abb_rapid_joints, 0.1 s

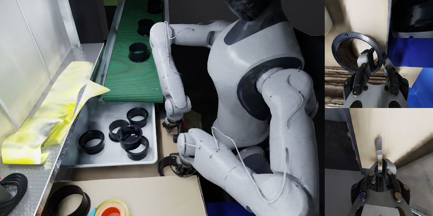R joints 13 -85 -49 -108 -9 4 65, 259 -126 20, 7 -34 -94, 98 21 -1, 11. L joints 26 -30 4 -125 48 -22 -54, 246 151 49, 4 -24 -97, -99 9 -6, 18. Camera 402 628 818, -10 -75 -65, -99 14 0
T_ROB_R: MoveAbsJ [13.5,-84.7,-49.0,-108.0,-9.4,3.8,65.1], vmax, fine, tool0;
T_ROB_R: g_MoveTo 11.0;
T_ROB_L: MoveAbsJ [26.2,-30.3,4.3,-124.6,47.5,-22.0,-54.3], vmax, fine, tool0;
T_ROB_L: g_MoveTo 18.3;

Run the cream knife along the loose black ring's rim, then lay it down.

T_ROB_R: MoveAbsJ [13.5,-84.6,-49.2,-107.8,-9.9,4.0,64.7], vmax, fine, tool0;
T_ROB_R: g_MoveTo 32.2;
T_ROB_L: MoveAbsJ [26.6,-30.2,4.5,-124.5,48.3,-22.4,-53.3], vmax, fine, tool0;
T_ROB_L: g_MoveTo 43.5;
